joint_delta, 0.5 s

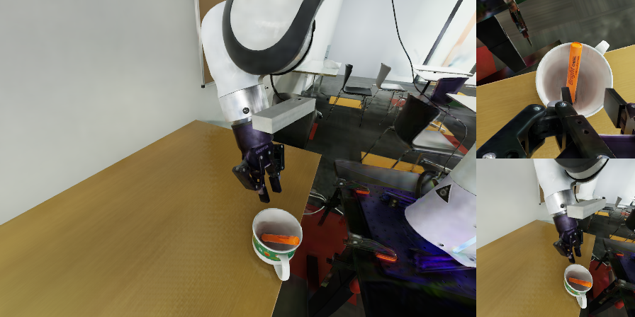R joints 10 13 -4 -129 18 118 23, 422 106 187, -40 23 -89, 50 87 0, 35. Camera 422 396 480, 20 -78 -59, -96 -27 3

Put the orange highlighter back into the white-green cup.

done
